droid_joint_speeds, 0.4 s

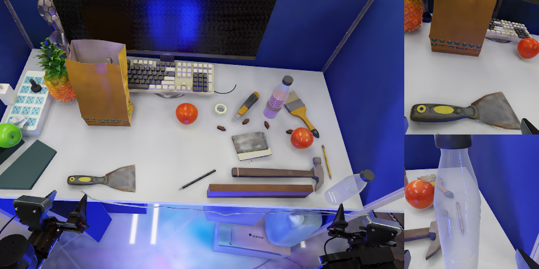R joints -88 82 11 54 -72 -16, 176 -528 114, 96 -24 -11, -24 -97 0, 84. L joints -6 13 1 0 10 -12, 242 245 119, 93 -29 -22, -23 -94 26, 88. Camera 0 -5 846, 50 -12 -86, -7 -99 10

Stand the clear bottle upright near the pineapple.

[0.60, 0.38, 0.11, 0.57, 0.58, 0.32, 0.06, 0.00, 0.00, 0.00, 0.00, 0.00, 0.00, 0.00]
